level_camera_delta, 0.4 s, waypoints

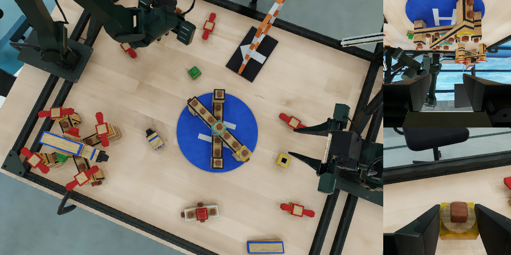R -51 716 473, 48 52 71, 83 -1 -56, 31. L 230 567 52, -84 48 25, -28 0 -96, 49. Camera 766, -1 99 15, 100 1 0

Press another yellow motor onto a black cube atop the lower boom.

R589460371498560501489 L500500500500500500501
